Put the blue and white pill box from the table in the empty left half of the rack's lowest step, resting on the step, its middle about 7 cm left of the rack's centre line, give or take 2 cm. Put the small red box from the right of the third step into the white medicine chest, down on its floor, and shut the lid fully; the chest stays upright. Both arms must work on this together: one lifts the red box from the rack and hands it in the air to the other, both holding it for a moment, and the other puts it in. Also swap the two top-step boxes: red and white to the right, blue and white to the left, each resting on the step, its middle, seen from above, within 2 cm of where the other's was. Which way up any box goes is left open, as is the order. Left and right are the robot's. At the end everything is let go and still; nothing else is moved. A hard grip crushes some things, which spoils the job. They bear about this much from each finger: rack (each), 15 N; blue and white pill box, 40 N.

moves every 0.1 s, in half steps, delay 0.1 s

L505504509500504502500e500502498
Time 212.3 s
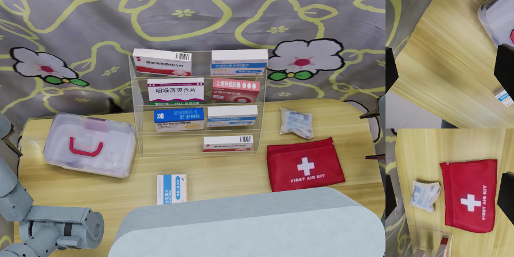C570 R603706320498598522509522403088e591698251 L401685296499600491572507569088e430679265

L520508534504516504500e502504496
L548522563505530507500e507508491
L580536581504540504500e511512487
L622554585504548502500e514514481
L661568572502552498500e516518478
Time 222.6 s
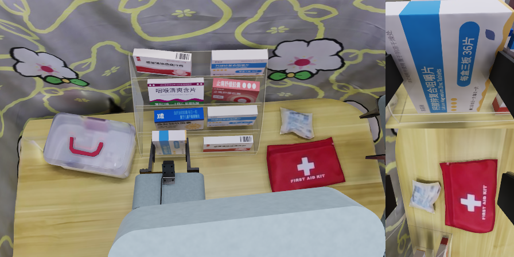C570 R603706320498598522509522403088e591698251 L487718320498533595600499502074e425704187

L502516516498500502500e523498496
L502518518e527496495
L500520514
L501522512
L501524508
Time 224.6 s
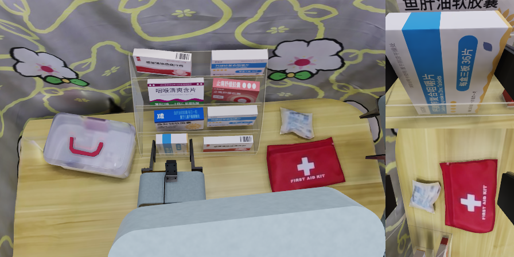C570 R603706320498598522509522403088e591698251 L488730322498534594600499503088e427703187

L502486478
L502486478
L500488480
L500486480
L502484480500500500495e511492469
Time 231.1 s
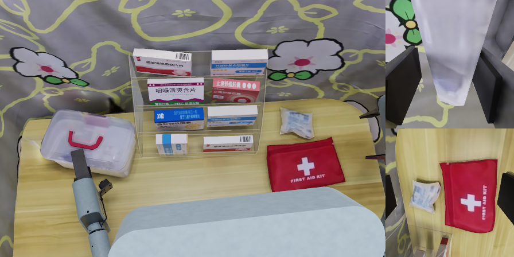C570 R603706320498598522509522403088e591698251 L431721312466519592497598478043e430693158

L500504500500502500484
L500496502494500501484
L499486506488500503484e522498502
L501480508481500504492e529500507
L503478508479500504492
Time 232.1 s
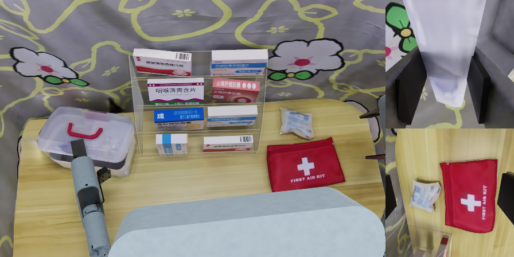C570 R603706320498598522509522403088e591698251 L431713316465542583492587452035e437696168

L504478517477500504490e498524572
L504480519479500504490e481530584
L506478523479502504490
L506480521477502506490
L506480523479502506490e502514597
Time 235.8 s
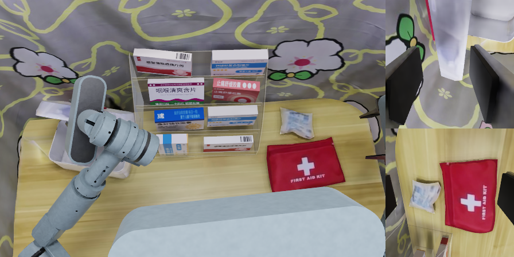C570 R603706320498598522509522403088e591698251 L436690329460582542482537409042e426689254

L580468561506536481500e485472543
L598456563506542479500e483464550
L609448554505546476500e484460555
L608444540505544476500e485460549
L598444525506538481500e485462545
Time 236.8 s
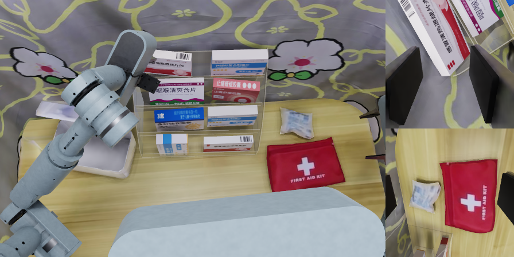C570 R603706320498598522509522403088e591698251 L475672347514582555450554432042e421676271

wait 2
L506506503497502494500e498504496
L523522511489504473500e498518482
L538534520483502450500e498532464
L540534524479500435500e501542452
L529520527479496429500e504540448
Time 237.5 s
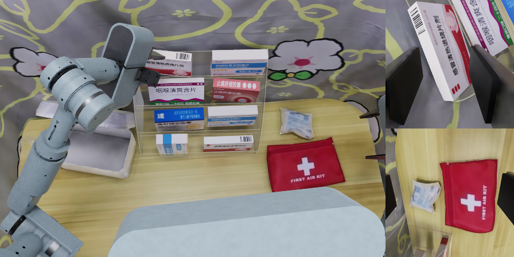C570 R603706320498598522509522403088e591698251 L481676350537580548464559428042e421680267

L513504528485490438500e503534452
L500502518490490459500e504524466
L497502506498496484500e502510484
hold
hold
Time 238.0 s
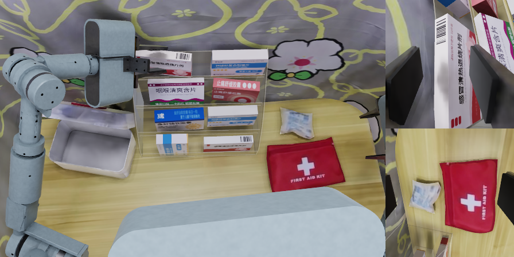C570 R603706320498598522509522403088e591698251 L484678355563565544492561421042e421687258

hold
hold
L503508510503494506480
L508516519507488513480
L510514515507490511493e480502502
L506516505504496504500e462502502
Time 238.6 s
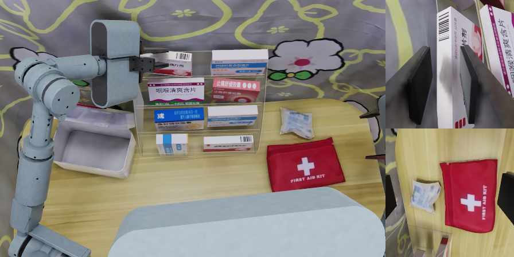C570 R603706320498598522509522403088e591698251 L485679357557566549493564423024e422687257

L500520498
L498516500
L498514498
L498508496502500500500e473504493
L501504494506500499500e467508486
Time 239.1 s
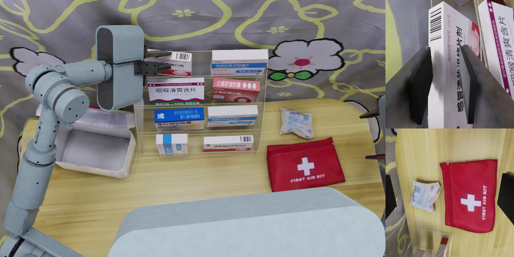C570 R603706320498598522509522403088e591698251 L486683357556566551493565424024e417689255

L497504488516500500500
L498506484522500498500
L498510480526500497500
L496510477526500497500
L498510484516500498500
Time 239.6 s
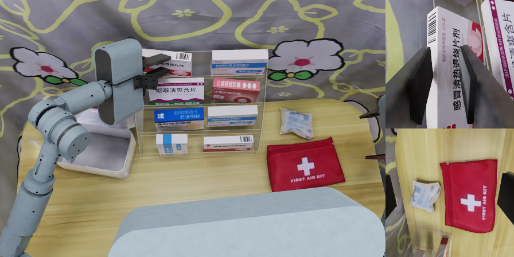C570 R603706320498598522509522403088e591698251 L485683355557553563495578438024e412695244

L498510486514500500500
L500506486520500498500e481518448
L500508484518500498500e480518444
L498512484516500500500
L497508488516500500500
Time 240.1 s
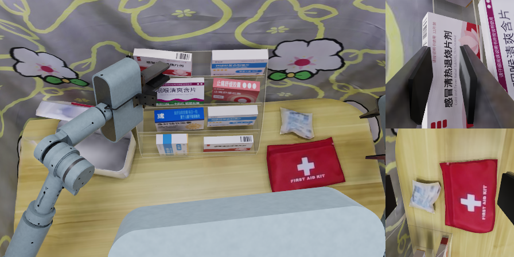C570 R603706320498598522509522403088e591698251 L485684351557541571496588453024e408700229

L499508488514500500500
L499508488510500499500
L499506492
L498500496
L500494498
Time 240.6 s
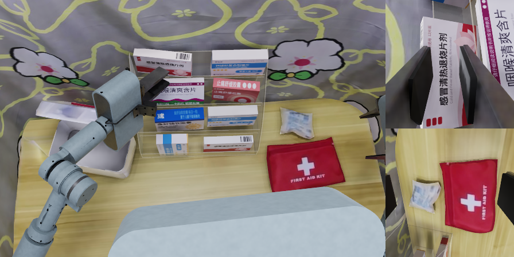C570 R603706320498598522509522403088e591698251 L485685349558533575497592461024e407702221

L500492502498500500511e488496517
L501488506494500499511e487492529
L501486508486500502515
L501484510480500502511
L501484508490500501500
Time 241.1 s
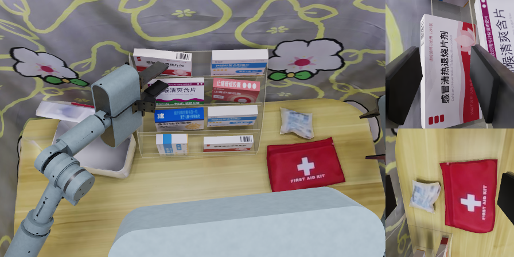C570 R603706320498598522509522403088e591698251 L485684349557542571495588452046e406701228

L502490504
hold
hold
L500498504492500499500
L499496508486500500500
L499488514484500502491
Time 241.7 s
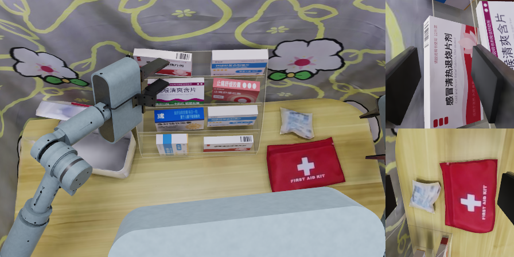C570 R603706320498598522509522403088e591698251 L485683350557545568495585448046e406699234

L500488516480500502491
L500486516480500502491
L500486516480500502493
L502486516480500502491
L500486516482500502493
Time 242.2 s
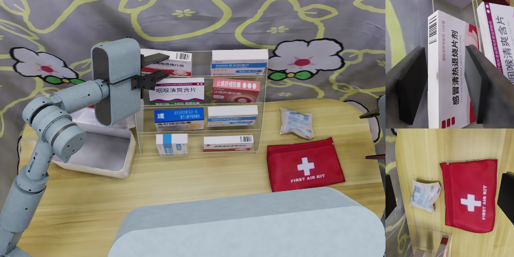C570 R603706320498598522509522403088e591698251 L485681353556559558493573432031e408692250

L500486516484500502493
L500488514486500500494
L502500514492500499500
L502514514
L501522506
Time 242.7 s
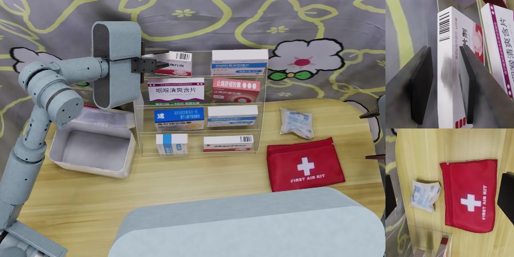C570 R603706320498598522509522403088e591698251 L485680357556566550493564424023e410686260

L500520502
L498516500
L498512498
L500506496504500500500
L501504494508500501500
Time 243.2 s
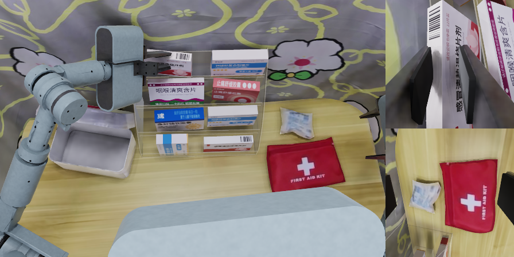C570 R603706320498598522509522403088e591698251 L485683357556566550493564424023e410687257

L499506488516500500500
L498504484522500498500
L496510477526500497500
L498510478526500497500
L498512482516500500500
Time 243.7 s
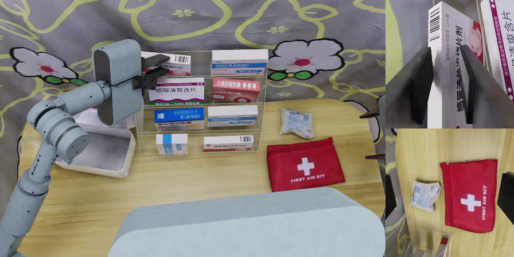C570 R603706320498598522509522403088e591698251 L485683355557553563495578438023e408694244

L500510486514500500500
L499504488520500498500
L498510484520500498500
L499510488510500499500
L499508490508500499500
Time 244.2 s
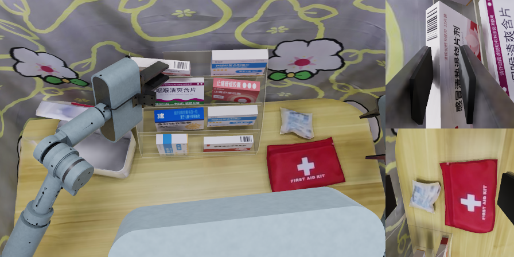C570 R603706320498598522509522403088e591698251 L484685351557541571496588452023e406700230

L499504492512500499500
L499510488512500499500
L499506490512500499500
L499506492506500501500e484502482
L500502496e484498498
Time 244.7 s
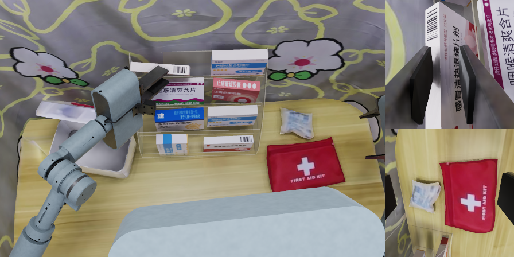C570 R603706320498598522509522403088e591698251 L484686349558533575497592462023e405702222

L500496496
L500490500496500500512
L499488506492500501512
L501486510486500502515
L503482510482500502511
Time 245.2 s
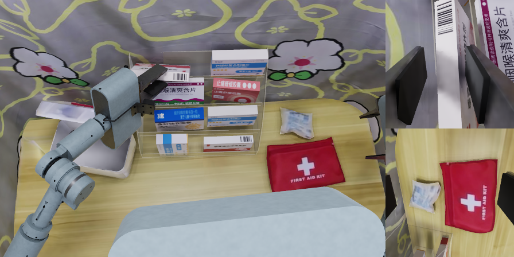C570 R603706320498598522509522403088e591698251 L484685349557538573495590457039e403701225

L501484508490500499500
L500492504
hold
hold
hold
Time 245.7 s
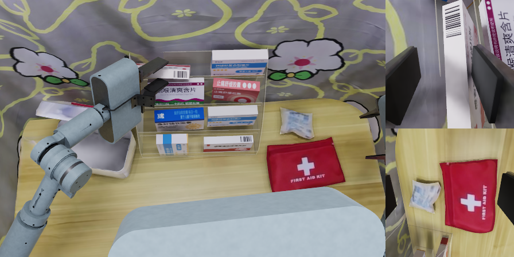C570 R603706320498598522509522403088e591698251 L484683350557542570495587451046e404699233

L500506502494498501500
L500510504486498502500
L501508506480496502495
L501508508478494502495
L501506508478496502495
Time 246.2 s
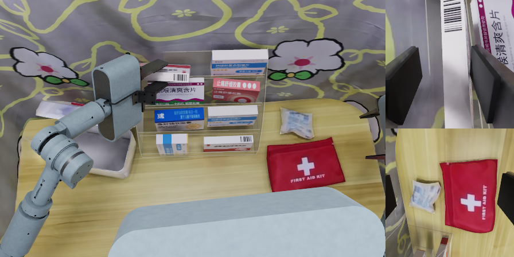C570 R603706320498598522509522403088e591698251 L484685351555552566496580441043e406697238

L501506508478496500495
L501506508478498500495
L501508506476500501495
L499504506480500502495
L499502506484500500495
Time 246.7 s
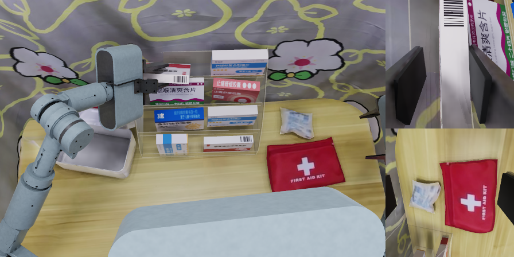C570 R603706320498598522509522403088e591698251 L484689352553567552496564423034e410692250

L500500504492500501495
L500498504498500500495
L502498502500500500495
L500500500500500500495
L500498500500500500495
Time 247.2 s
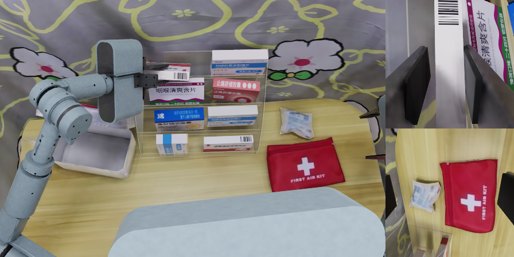C570 R603706320498598522509522403088e591698251 L484689352553569549496560420027e411690254

L500498500500500500495
L500500500500500500495
L500500500500500500495
L500498500500500500495
L500498500500500500495e491496505
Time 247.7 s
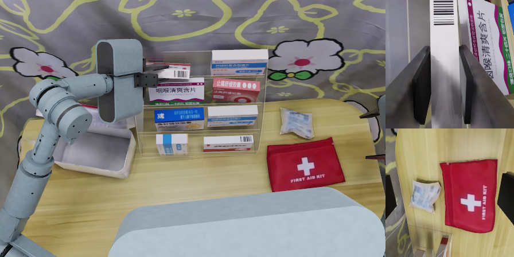C570 R603706320498598522509522403088e591698251 L484689352553569550496560420020e411690254

L502492498500500500495e493494509
L502484498500500500495
L504476496500500500495
L504474496
L505474490498500500500
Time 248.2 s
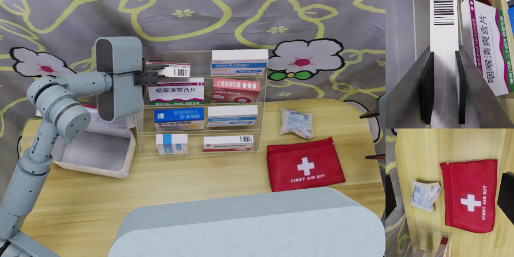C570 R603706320498598522509522403088e591698251 L484685352552569549496560420015e411688256

L503478486494500499500
L504478484494500499508
L502476482496500500500
L500478482494500501500
L500480482494500501500
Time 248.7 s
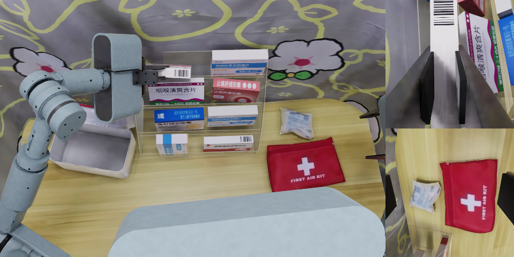C570 R603706320498598522509522403088e591698251 L485680348552572546496556417015e412686259

L496480483496500500500
L490482485494500499500
L485486488
L485488494
L487492495498500500500
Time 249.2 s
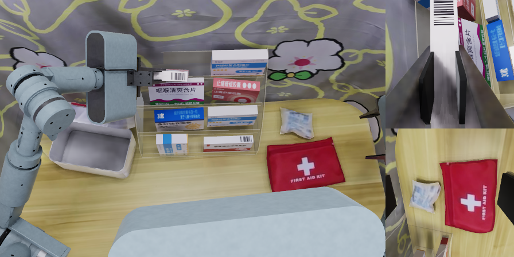C570 R603706320498598522509522403088e591698251 L483676344552574542496552415015e413684262

L487494495
L488494497
L488494497498500500500
L490494495
L494496497
